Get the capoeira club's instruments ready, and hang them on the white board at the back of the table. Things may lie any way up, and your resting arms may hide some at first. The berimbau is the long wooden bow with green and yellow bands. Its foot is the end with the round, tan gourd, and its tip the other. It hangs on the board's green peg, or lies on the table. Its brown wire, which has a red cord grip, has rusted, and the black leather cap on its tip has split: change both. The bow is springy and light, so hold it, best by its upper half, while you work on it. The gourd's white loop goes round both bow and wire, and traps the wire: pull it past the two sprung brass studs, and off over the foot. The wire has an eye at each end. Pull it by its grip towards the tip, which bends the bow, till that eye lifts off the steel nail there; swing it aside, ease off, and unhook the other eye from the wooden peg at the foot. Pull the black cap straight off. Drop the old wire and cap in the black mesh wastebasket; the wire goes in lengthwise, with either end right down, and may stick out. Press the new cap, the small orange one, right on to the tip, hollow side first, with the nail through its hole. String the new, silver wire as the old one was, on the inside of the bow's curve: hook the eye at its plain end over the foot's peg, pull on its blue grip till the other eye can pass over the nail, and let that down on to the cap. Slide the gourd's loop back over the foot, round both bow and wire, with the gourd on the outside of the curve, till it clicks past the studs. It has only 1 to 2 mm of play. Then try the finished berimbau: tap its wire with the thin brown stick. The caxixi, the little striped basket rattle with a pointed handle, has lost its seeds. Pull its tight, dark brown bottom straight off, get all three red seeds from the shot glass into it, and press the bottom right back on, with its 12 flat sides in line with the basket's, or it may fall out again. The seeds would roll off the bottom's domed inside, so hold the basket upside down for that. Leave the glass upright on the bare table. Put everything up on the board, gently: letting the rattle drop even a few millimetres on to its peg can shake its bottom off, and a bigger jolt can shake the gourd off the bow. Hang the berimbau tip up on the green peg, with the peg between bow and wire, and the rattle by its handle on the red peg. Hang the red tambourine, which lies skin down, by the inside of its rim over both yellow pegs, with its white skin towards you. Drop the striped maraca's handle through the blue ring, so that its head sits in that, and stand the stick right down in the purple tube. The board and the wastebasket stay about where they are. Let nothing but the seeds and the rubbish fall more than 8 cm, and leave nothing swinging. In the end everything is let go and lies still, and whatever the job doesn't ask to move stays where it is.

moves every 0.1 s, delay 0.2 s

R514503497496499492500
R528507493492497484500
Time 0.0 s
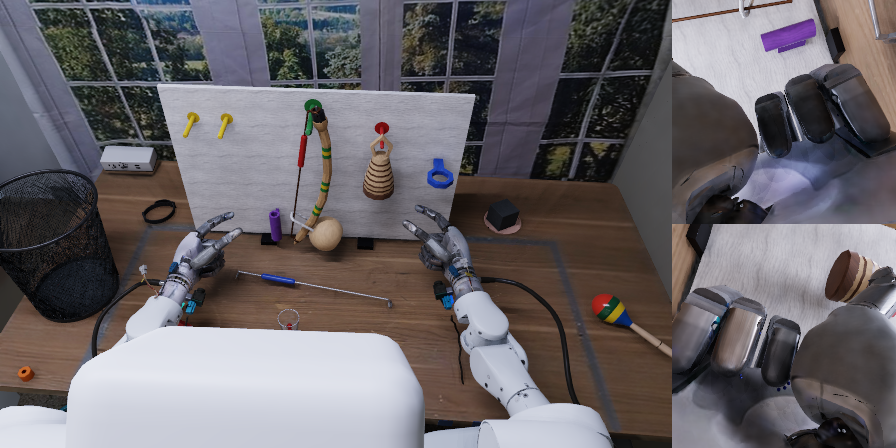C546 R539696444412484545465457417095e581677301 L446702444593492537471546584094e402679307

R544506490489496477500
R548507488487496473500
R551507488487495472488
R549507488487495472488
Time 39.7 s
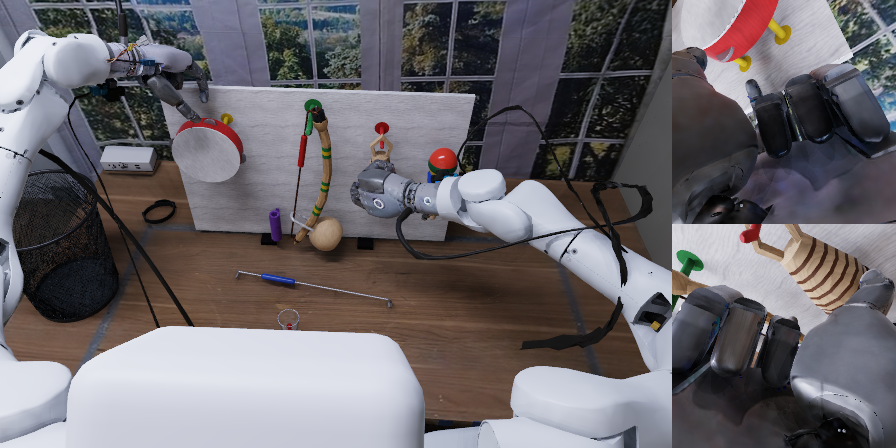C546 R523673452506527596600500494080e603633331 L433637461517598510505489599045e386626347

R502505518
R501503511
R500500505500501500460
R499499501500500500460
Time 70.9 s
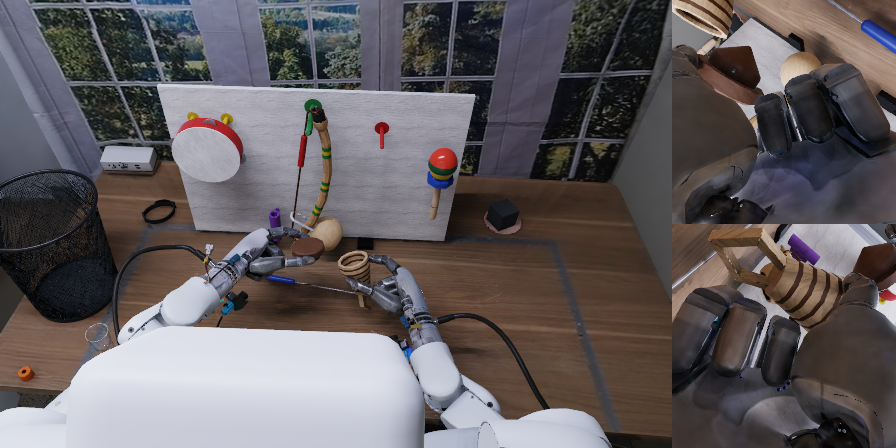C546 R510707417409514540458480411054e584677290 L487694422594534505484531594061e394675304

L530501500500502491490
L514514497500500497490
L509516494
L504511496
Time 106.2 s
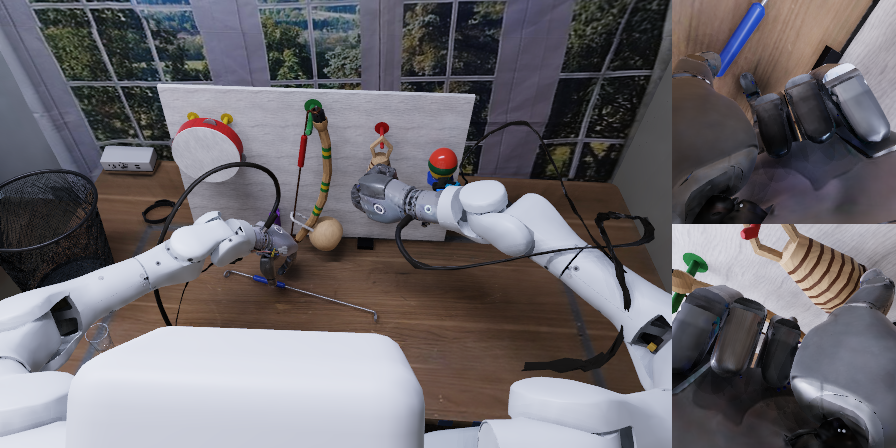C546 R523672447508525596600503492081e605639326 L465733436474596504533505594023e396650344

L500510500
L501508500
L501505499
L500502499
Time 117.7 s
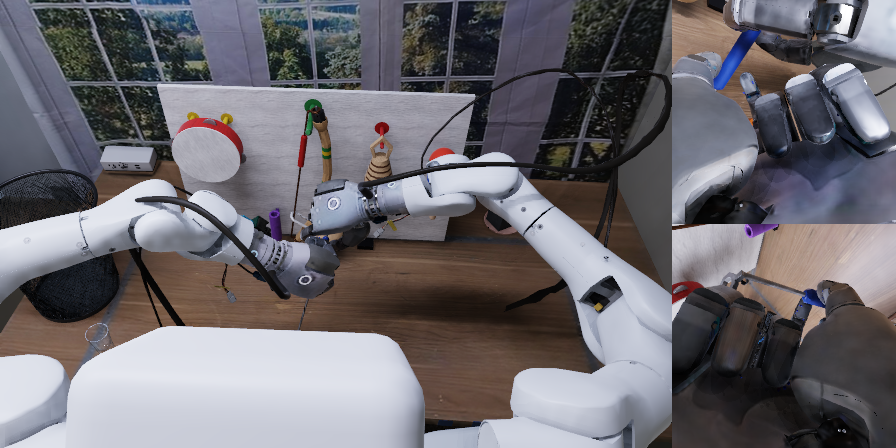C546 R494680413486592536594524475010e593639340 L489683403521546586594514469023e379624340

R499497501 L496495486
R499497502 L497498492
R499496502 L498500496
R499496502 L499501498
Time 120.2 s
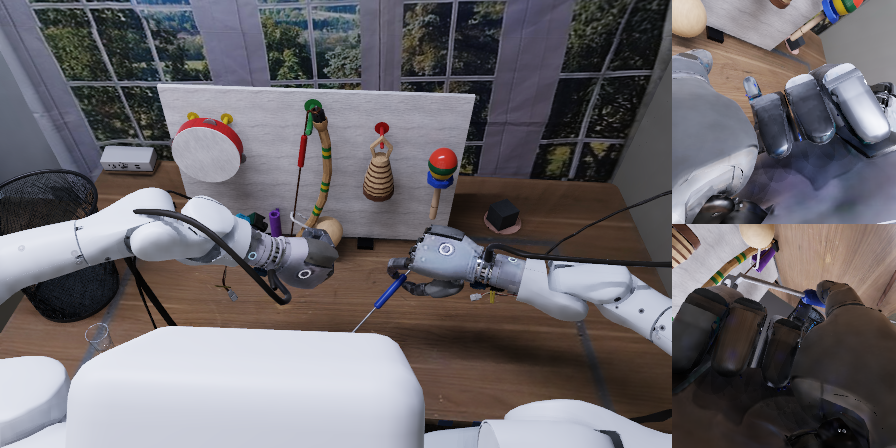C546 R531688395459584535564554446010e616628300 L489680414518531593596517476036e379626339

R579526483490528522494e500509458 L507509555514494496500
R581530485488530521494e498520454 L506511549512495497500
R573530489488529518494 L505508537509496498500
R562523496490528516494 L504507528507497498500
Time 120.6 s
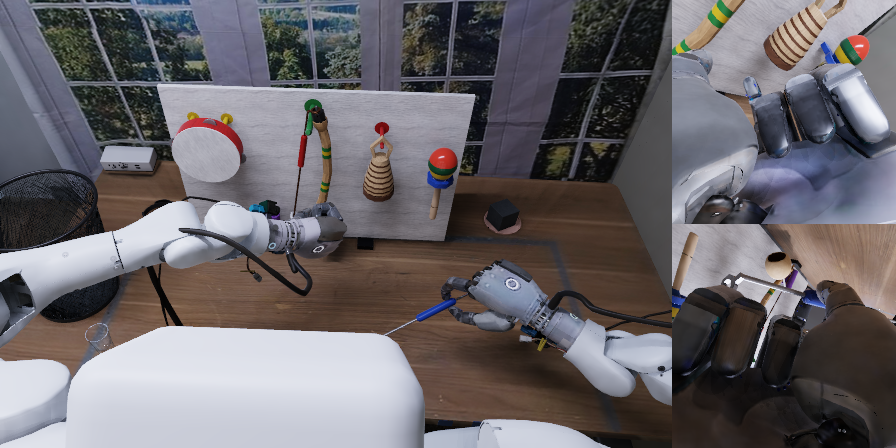C546 R559699387447575540522558421010e616631284 L492683441510506599598516489036e387635344

R555519502490527514494e490524462 L503503514504499499500
R552521505488527513494e488523464 L501503503
R550518511489528511494
R547516515489528509494
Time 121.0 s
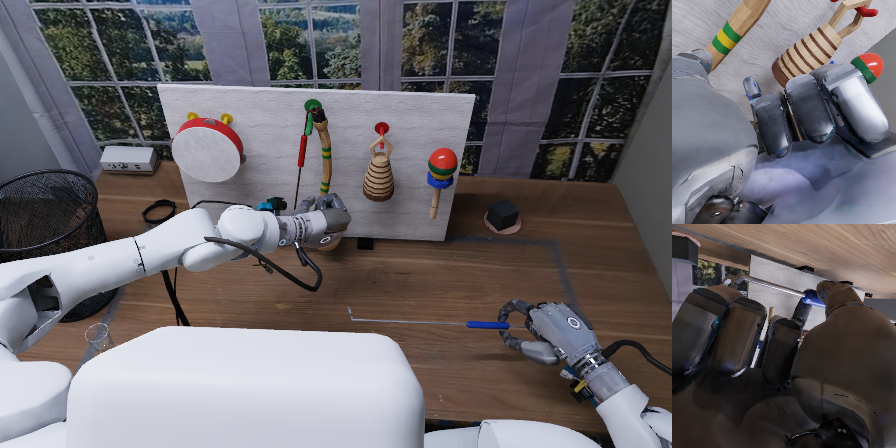C546 R579708385448570548482546413010e613638270 L493684448508500600599515493036e391639346

R539516518487527509494
R536517522487527508494
R531514529487526506494
R527514535486526505494
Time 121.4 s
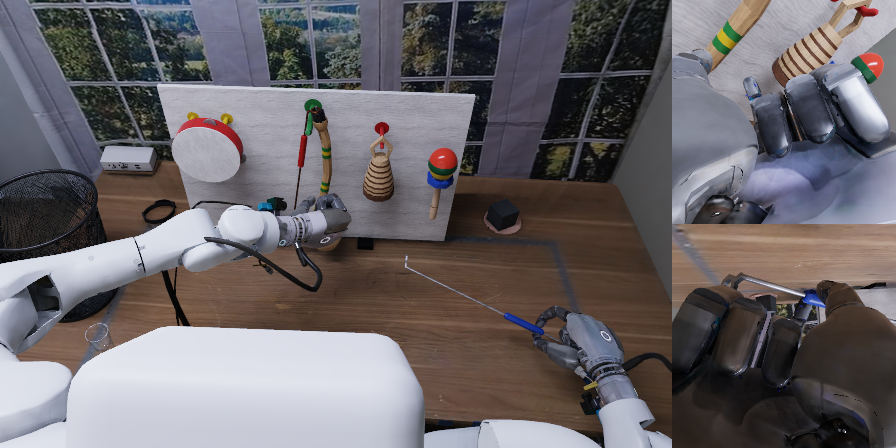C546 R601719391461575553438521424010e610644264 L493684448507500600599515493036e391639346

R518512545485526503494
R512512553485525503494
R502514547490517502494
R499519537495511501494
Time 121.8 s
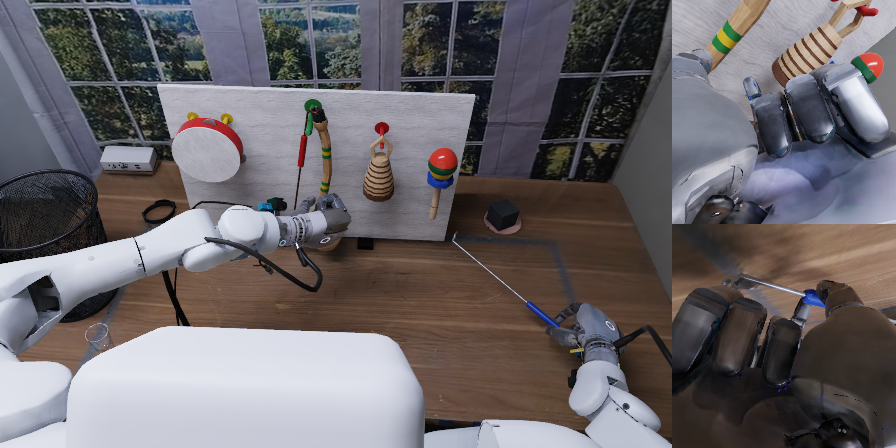C546 R613729405477586545412502452010e607653272 L493684448507500600599515493036e391639346

R500522518497506501494
R500517508
R502506503
R503501501
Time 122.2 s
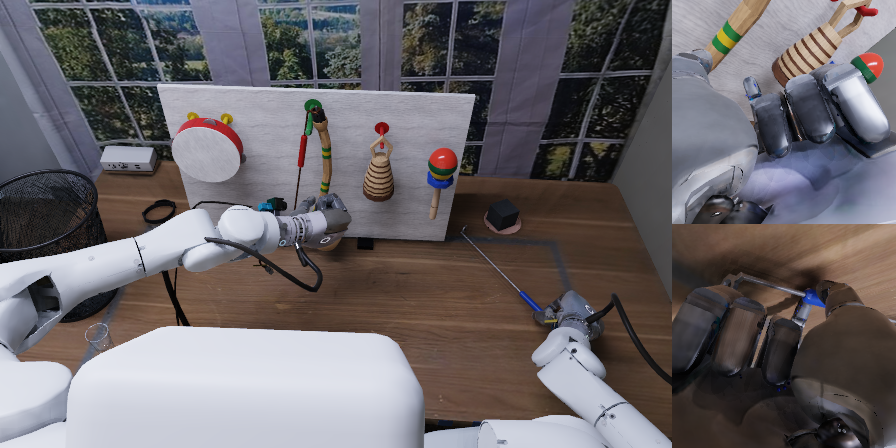C546 R612737414479588543408498460010e602661286 L493684448507500600599515493036e391639346

R502500500500500500517
R502500500500500500517
R502500500500500500511
hold
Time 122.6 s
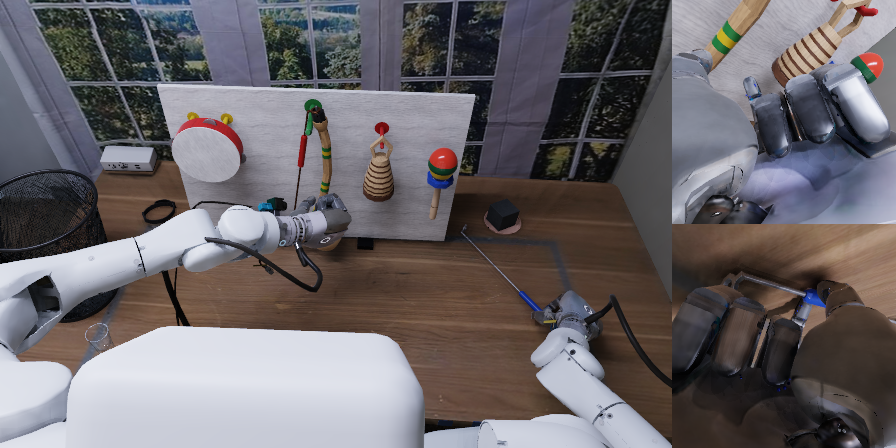C546 R612737414479588543408498460015e602662286 L493684448507500600599515493036e391639346

hold
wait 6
R503493497 L499500509
R504486493 L499499518500501499500
R505479492 L498498524
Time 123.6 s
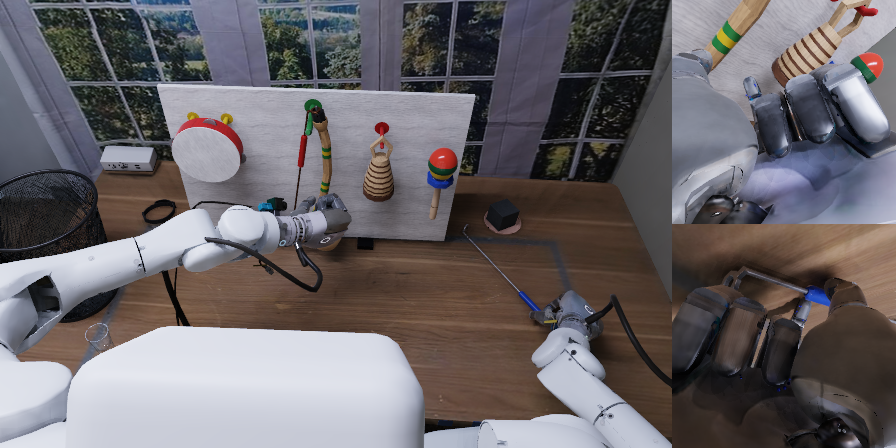C546 R613737413479588543408498460021e603661285 L494685449508500600599515492036e392639347

R504475492 L497497525
R504479494 L499496519
R503485496 L499497512
R501492498 L500497506500501500463
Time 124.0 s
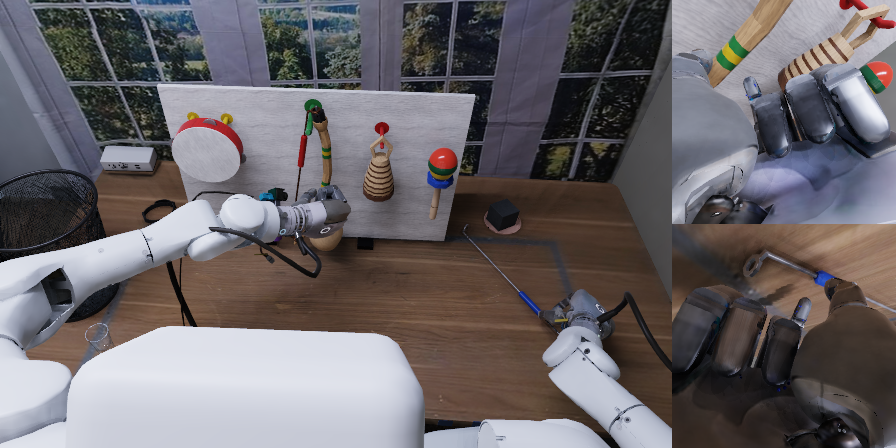C546 R615730410479588543408498460021e605657282 L493685456509500600599514491036e395639349

R500496500 L499498503500501500463
R499497501 L499497503501500500489
R499497501 L499497502501500500489
R499497502 L499498502500500500489
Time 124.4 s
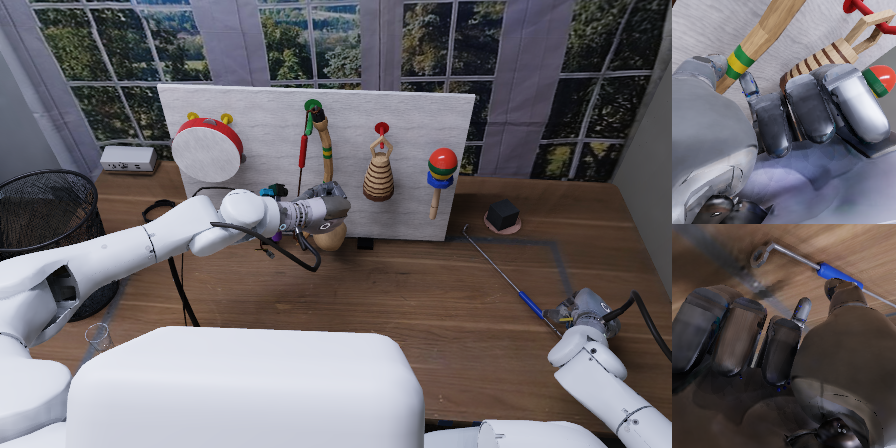C546 R615728409479588543408498460021e606656280 L494685458510500600599514491014e396639350

R500497502 L499498502
R500497502 L499497502
R499498502 L499497502
R499497502 L499497502
R499497502 L499497502
R500498501 L499497502
R499498501 L499497502
R499497502 L499498502
R499497502 L499498501
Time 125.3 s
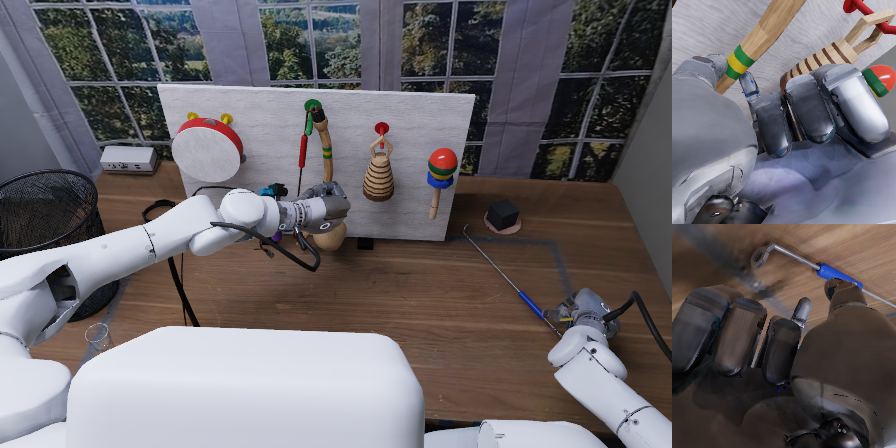C546 R615728409479588543408498460021e606656280 L494685458510500600598514490014e396639350

R499497502 L500498501
R499497502 L500498501
R499497502 L499498501
R499497502 L500498501
R500498501 L500498501
R501498501 L499498501
L500498501
L500498501
L499498501
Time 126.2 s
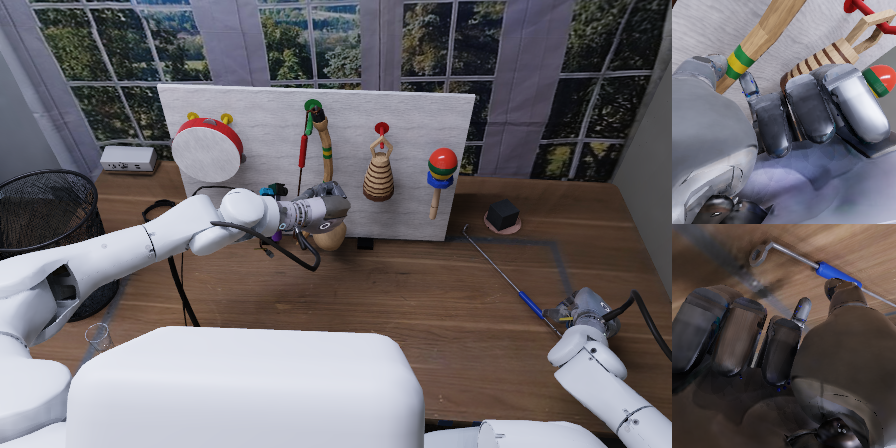C546 R615728409479588543408498460021e606656280 L494685458510500600598514490014e396638350

L497490501501499501490
L494482501501500503490
R482496502498497503516 L492472502502500504490
R465492503496493506516 L491463505503500504490
R447487505495489510508 L492471497502500504490
R440484505494487512500 L493479491501500504490
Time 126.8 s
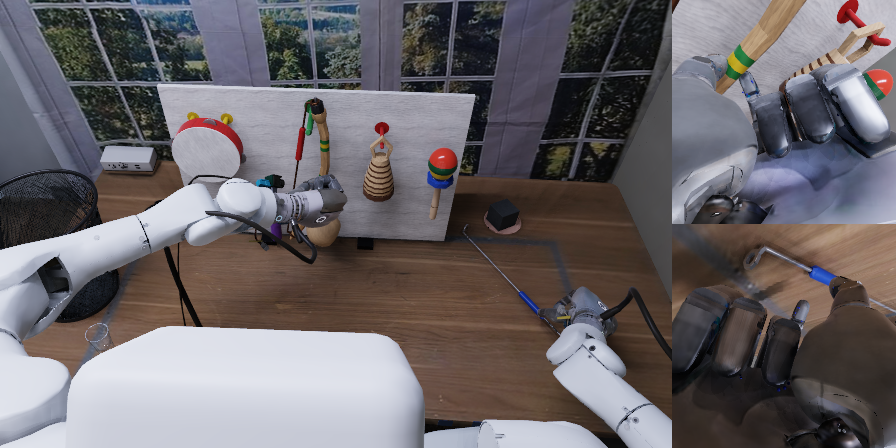C546 R608727409473588539411493456035e607654282 L491677458509500600598519491014e394634350

R436483506493486512500 L496489478
R437482507493486512500 L497495468
R436483507493486513500 L498500462
R436484506493486512500 L498503461498501500490
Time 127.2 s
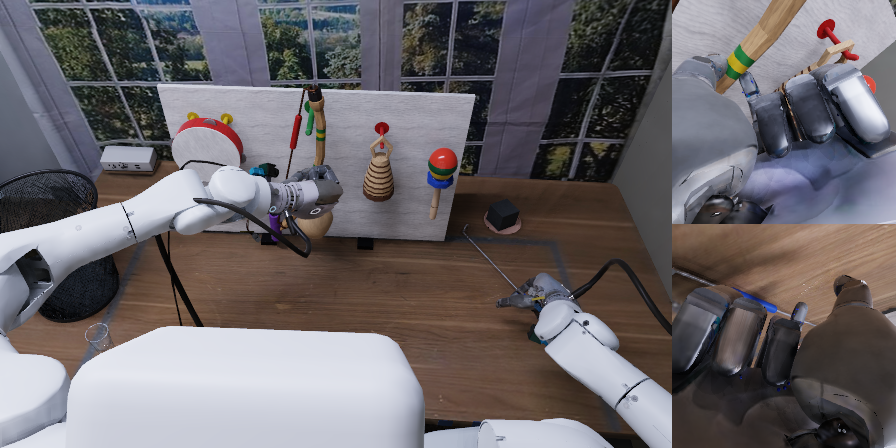C546 R583721412452584523424472442036e609651287 L488670451509499600597523492014e389630348

R436484506493486512500 L498496461490501495490
R435484506493486513500 L497489461484501490490
R435484507494486513500 L495478465480501487490
R436484507494487512500 L494474467476501485490
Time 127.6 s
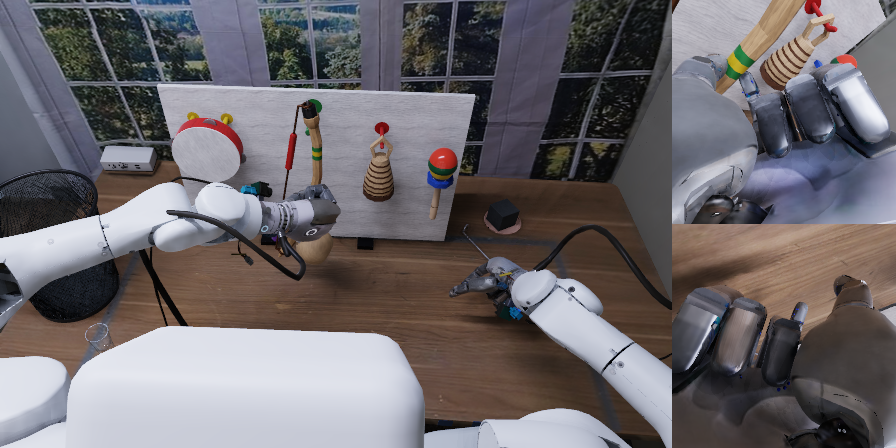C546 R557715414434575503443453432036e608650298 L488671434511513599598514488014e382627342

R435485506493487512500 L493475472475501484490
R435485507493486513500 L492478476475501484490
R437484508493486513500 L491485480475500484490
R438485507493486512500 L492489483475500484490
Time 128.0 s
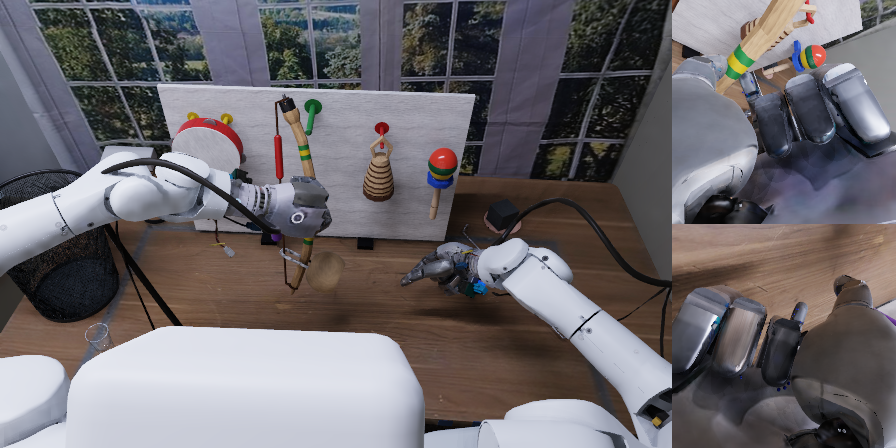C546 R530709416422561482468438429036e602654312 L487662420520546586598486484014e377621338

R442487506494487511500 L492493485474499484490
R447488506494489510500 L492496487474499483490
R461492505495492507500 L493498488474499483490
R472494504497494505500 L493502488473499483490
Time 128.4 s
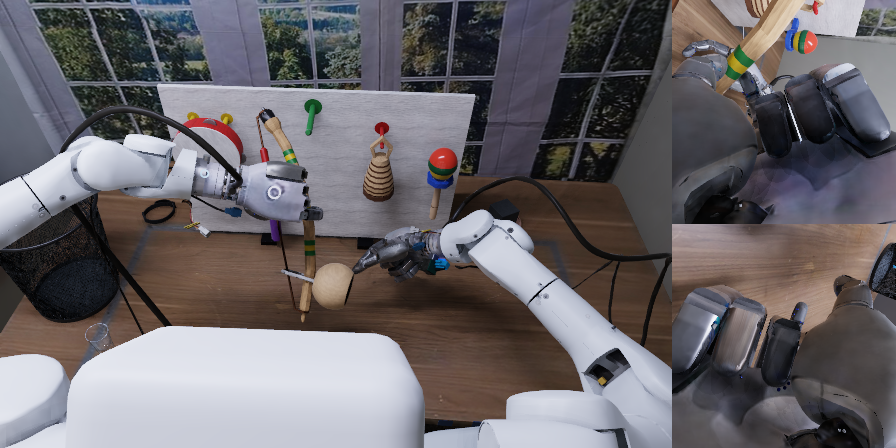C546 R506703418418544462492428431036e593656325 L485657412535568564591459494014e375620337

R487499503498497502500 L494505488473499482490e505517502
R496501501 L495507489473499482490e506520502
L495508490474499481490
L496509491474498481490
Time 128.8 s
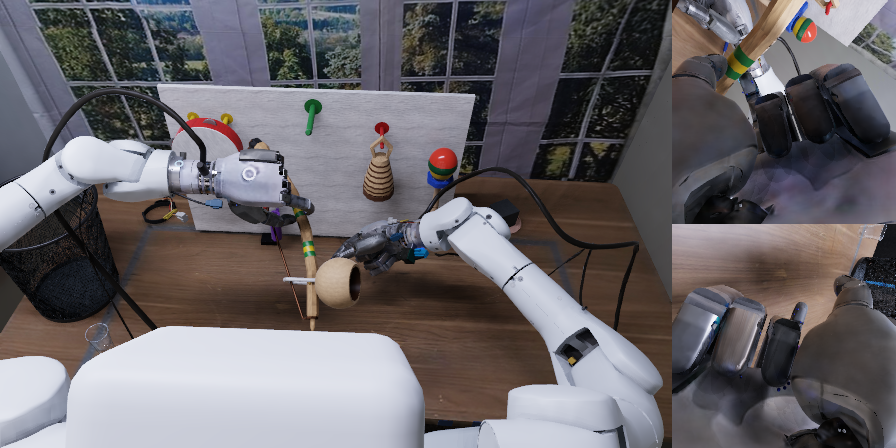C546 R499701419419539457500426433036e588657331 L483656408551576539579440512014e376623337

L496512491473498482490
L496514491473498482490
L497515493473498481490
L497516494473497480490
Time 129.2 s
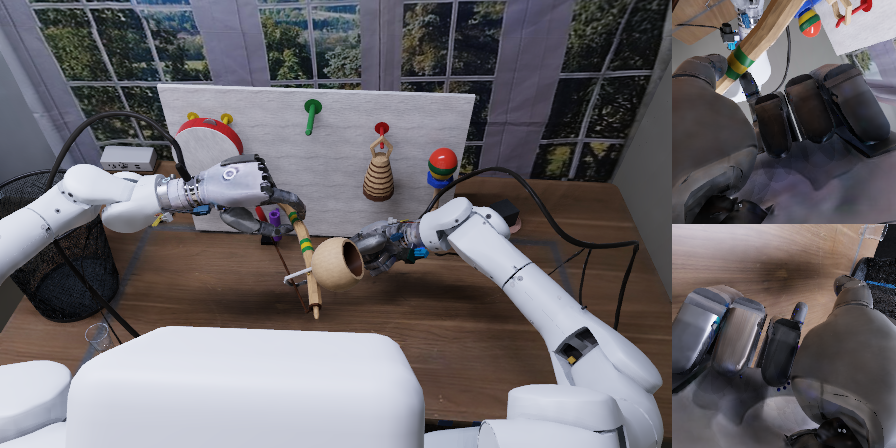C546 R499701419419539457499425433036e588657332 L481657404571569513561430538014e379631338

L498518495474497481490
L498519495474497481490
L498520496474496480490e514535491
L498521496474496480490e514537488
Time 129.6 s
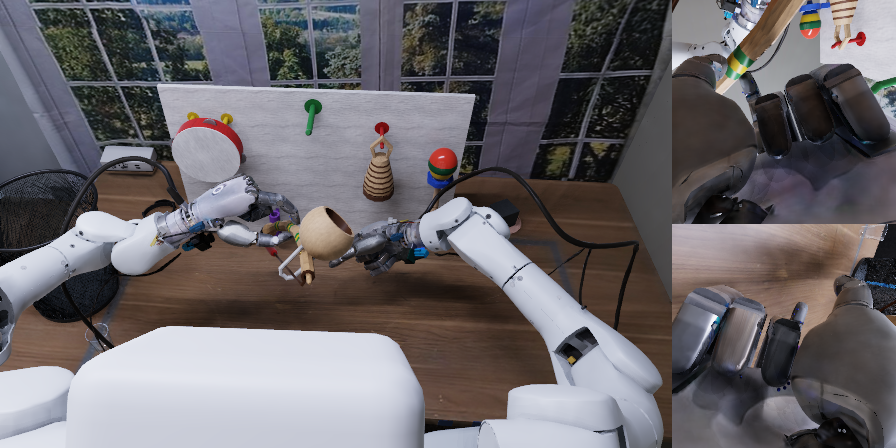C546 R499702419419539457499425433036e588656332 L480660403590544493536437568014e384642337

L499523497474495480490
L499522498474495480490
L500524497475495480490
L501526497475495480490
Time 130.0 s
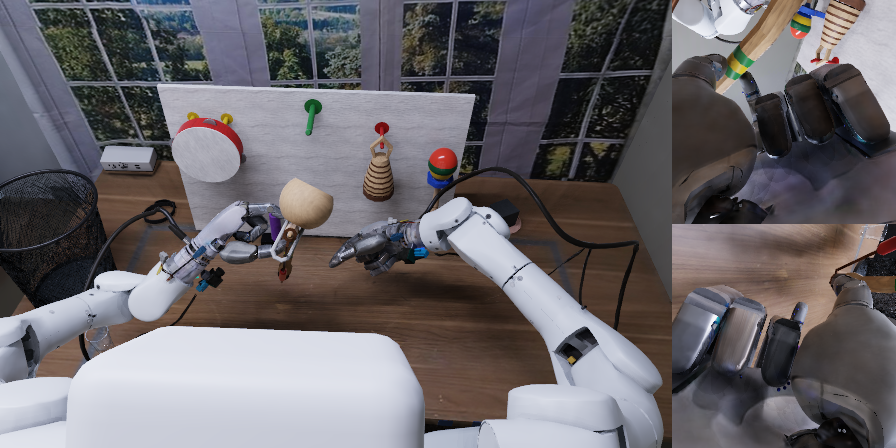C546 R499702419419539457499425433036e588656332 L478665405599512491513458590014e389654334

L502526499475494480490
L503525500475494480490e512528476
L503525501476493479490e512529474
L501525502476492479490
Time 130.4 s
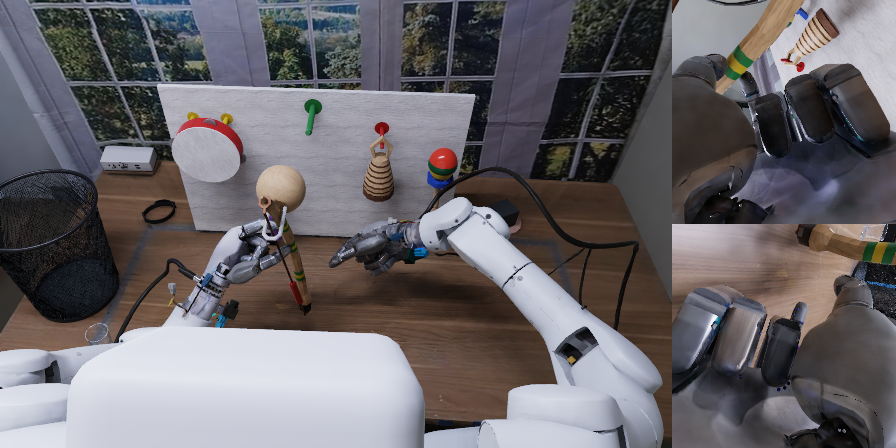C546 R499702419419539457499425433036e588656332 L478673407598482502496490599014e394663328

L502527505476491479490
L503527507477491479490
L505529510477491479490
L505531512477490480490e521521480
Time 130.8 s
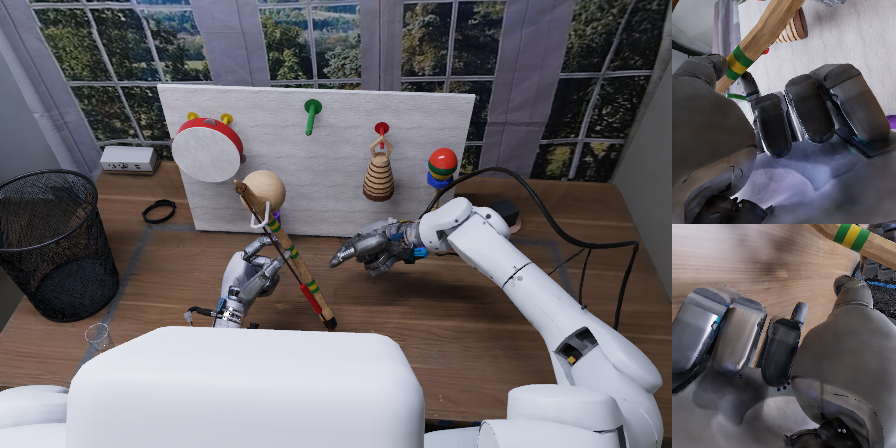C546 R499702419419539457499425433036e588656332 L476683412587459526484527595014e399672321

L505528512479491482490e521520479
L501526512481490482490
L500519510486492487490
L504512506491495491490
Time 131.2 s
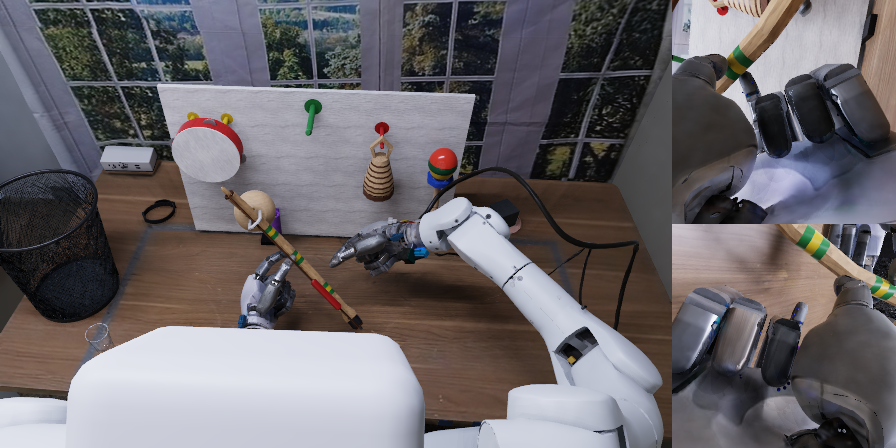C546 R499702419419539457499425433036e588656332 L476695419569451553482559579014e407678316

L502505502496498495490
L502502499e502503494
L501501498e500503494
L501501498
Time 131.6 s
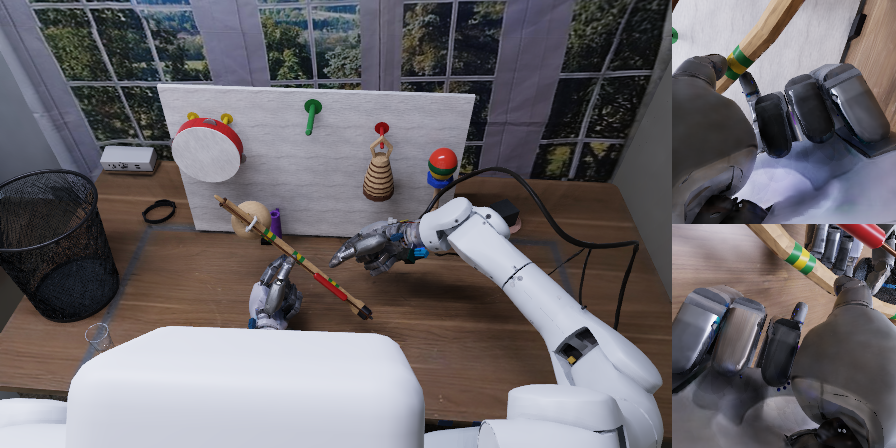C546 R499702419419539457499425433036e588656332 L477697421563450559483566573014e410680315

L501501498
L502500498
L502501498
L501501498
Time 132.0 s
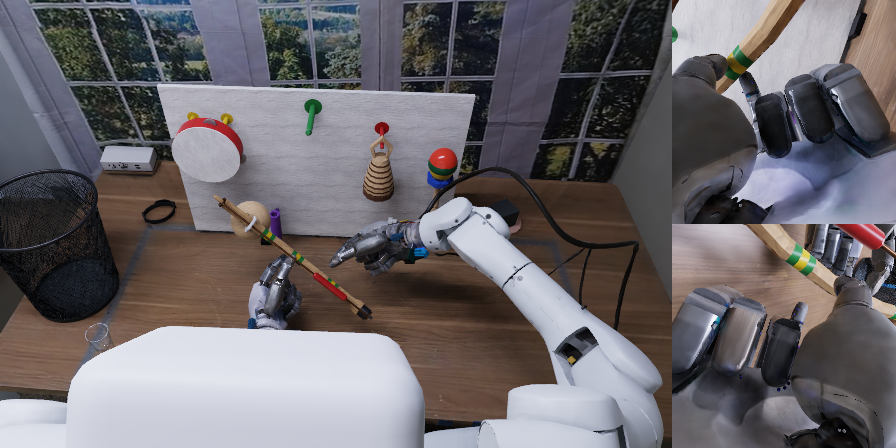C546 R499702419419539457499425433036e588656332 L477698421563450559483566573014e411681314

L501501498
L501501498
L501501498
L501501498
L501501498
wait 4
R492503497501500500500
R484506495502500499500
R480508491
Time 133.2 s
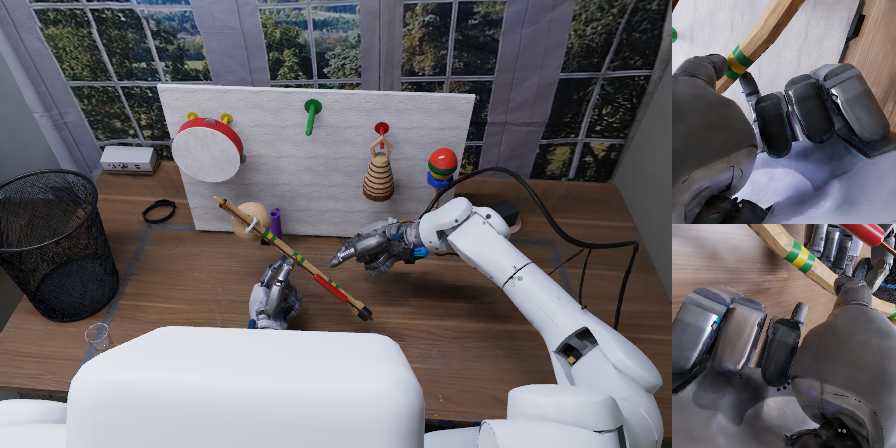C546 R498702420419540458499426433036e587657332 L477698421563450560484566573014e411681313

R480509489
R487507492
R491505494
R497502498500501500462
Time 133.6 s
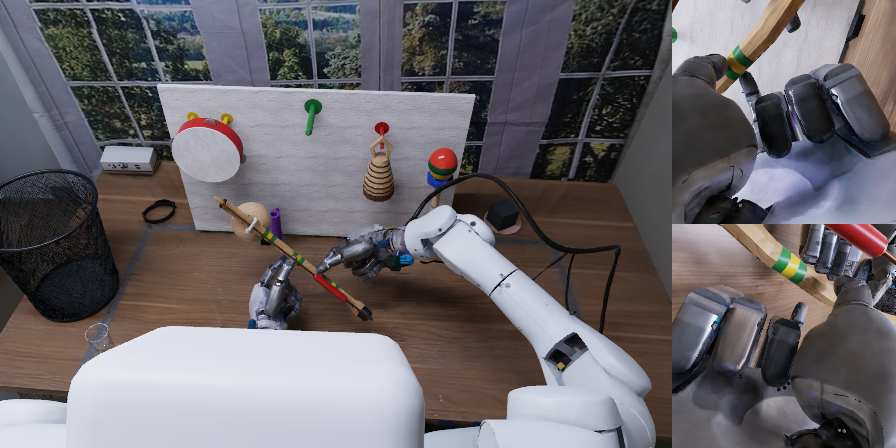C546 R491705417419541457499427432036e585659331 L477698421563450559484566573014e411681313

R498501498500500500462
R499500498500500500488
R499500499500500501488
R499500499500500501488
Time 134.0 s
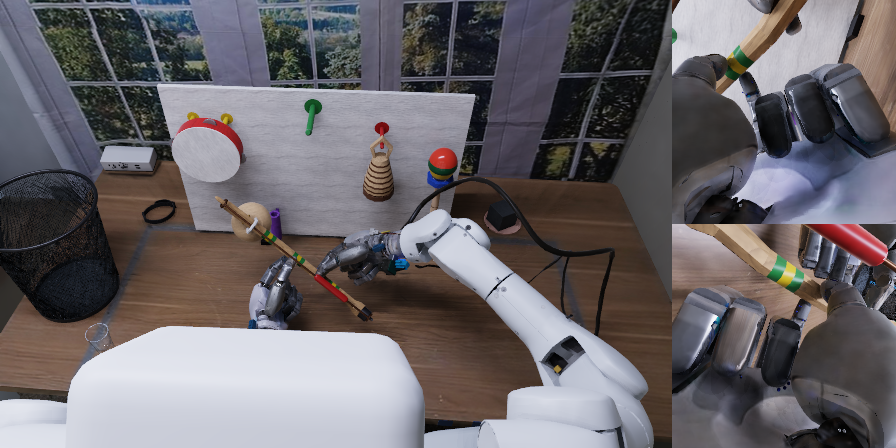C546 R491705416419541458498427432015e584660331 L477698420563450559484566573014e411681313

hold
hold
hold
hold
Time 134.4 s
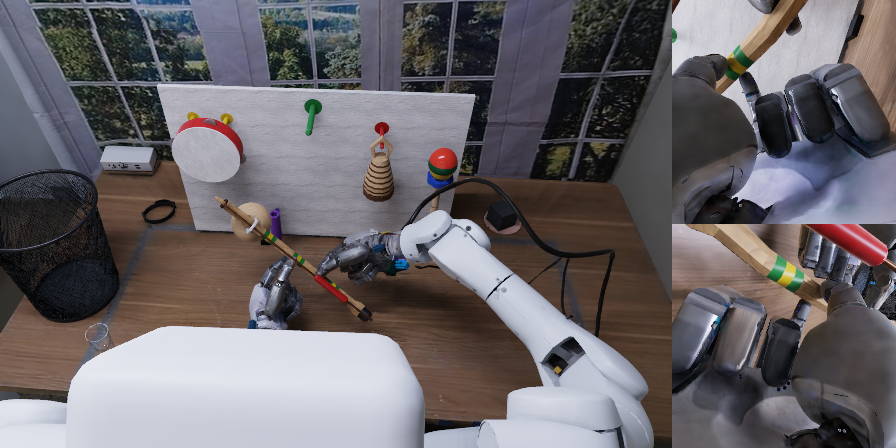C546 R491706416419541458498427432015e584660330 L477698420563450560484566573014e411681313

L500499500500500500528
L500499500500500500528
L500500500500500500518
L499501501
L498501501
L498501501
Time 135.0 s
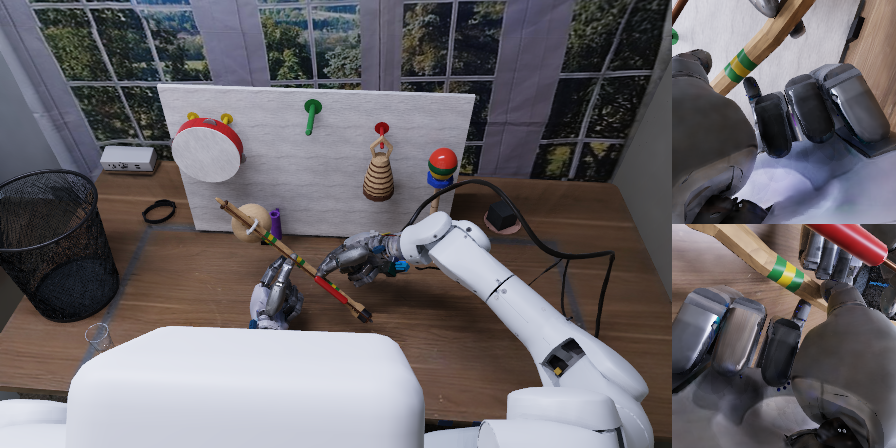C546 R491706416419541458498426432015e585660330 L478698420563449559484566573036e410681313

L499501501
L499501501
L498501501
L498501501
L499501501
L499501501
L498501501
L498502501
L499501501
L498501501
L498502501
L498502501
L498501501
L498501501
R517501502503499497490 L491508493
R535502503505498495490 L483514486
R555506506509498492490 L485508478503502502540
R563508507511498490490 L491496473507505504540
R566510508513498488490 L505472473513510507533e481496486
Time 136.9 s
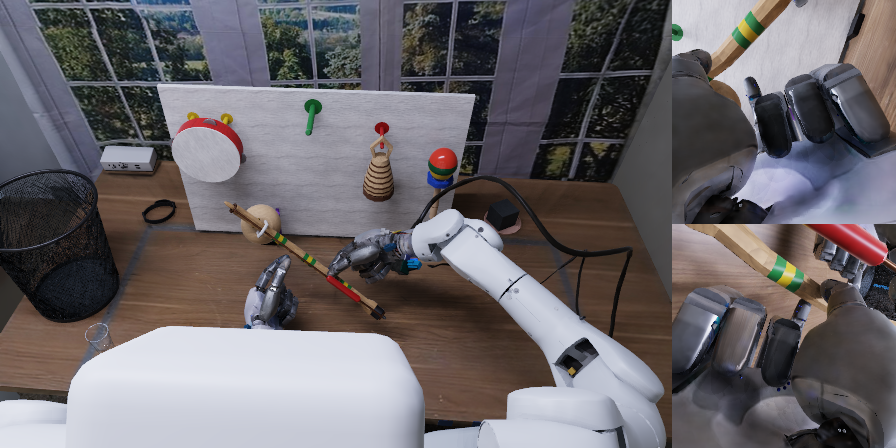C546 R502706417423549459496432426015e591657327 L474699416564448557485564575058e407681311

R566510508515497487490 L515455474517513509519e479493491
R564511509518495484490 L515450478519513509508
R562513512520495482490 L515453481520512509500
R547514512521495481490 L516454484522514511500
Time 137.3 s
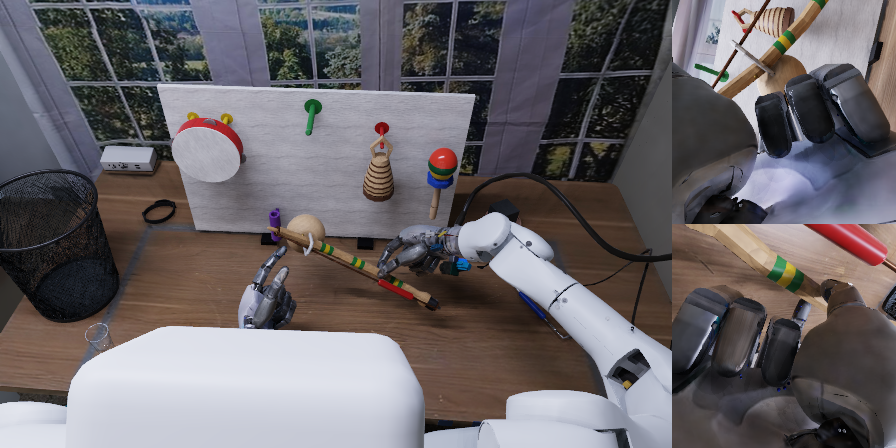C546 R526709420434568467490449415015e601651320 L478685405576445535493546588092e401679308

R536517512522495480490 L517452485524515512500
R511515509520494482490 L514459490524514514500e490486519
R496515507518494484490 L514465492524514514500e494486520
R485512505513495489490 L510470497524513515500
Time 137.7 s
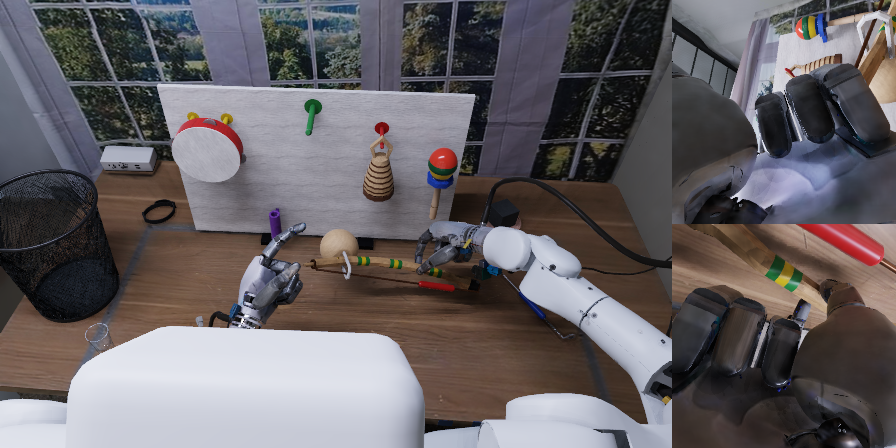C546 R544713427459591489486482403014e606647314 L487666396587451500509515598092e396673314

R482510503509497492490 L510472498525512516500
R490506501504499495490 L509475500525512517500
R496501500 L509478501525511517500
R502500502 L508483504525510518500e505480530
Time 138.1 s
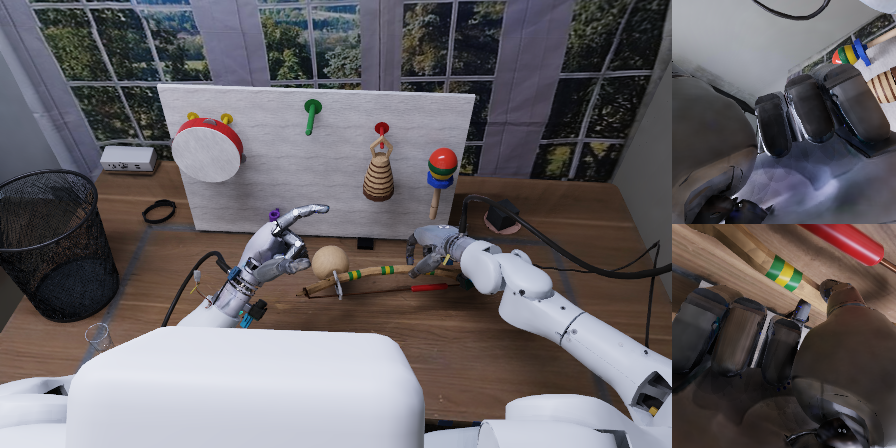C546 R538717429474597503492501400014e604650313 L493654392591481464532482593092e394666326

R503500501 L508486505524510518500e508480530
R503501500 L506488509524508518500
R503501500 L506490510524508519500
R502501500 L505494512524507519500
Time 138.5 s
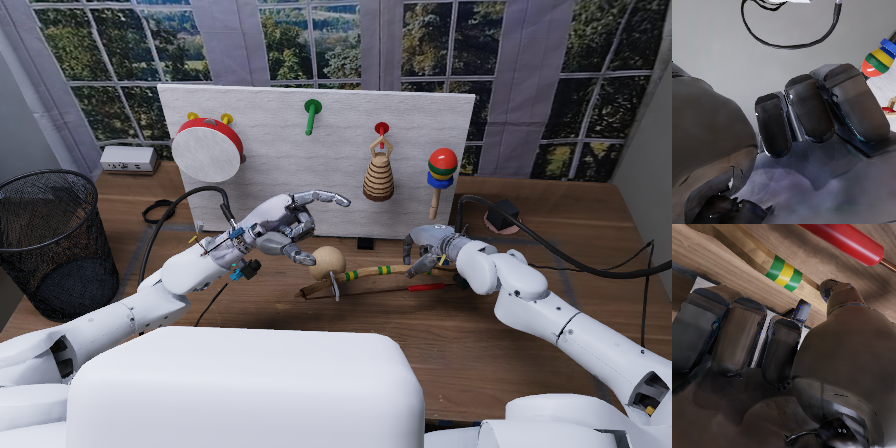C546 R538717429474597504491501400014e604651314 L497651391584520450554463576092e397657338

R502501500 L505497513525506519500
R502501500 L504503514524505520500e514476524
R502501500 L503504516524504520500e514478521
R502501500 L502507518524503519500
